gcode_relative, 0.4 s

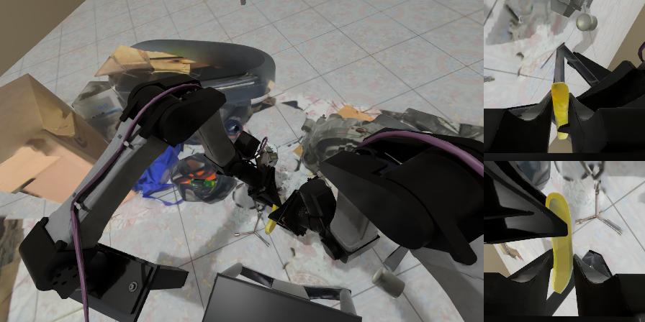R 239 28 186, 28 65 -71, -17 -69 -70, 26. L 284 36 175, -9 -80 -59, 11 -60 79, 18. Camera 83 -15 821, 43 27 -86, 29 -94 -15

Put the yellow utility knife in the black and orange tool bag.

T1 G91 G1 X0.0 Y-0.3 Z0.2 A0.1 B0.1 C0.5 S53.2
T2 G91 G1 X0.1 Y0.2 Z0.0 A0.1 B0.0 C0.0 S0.0
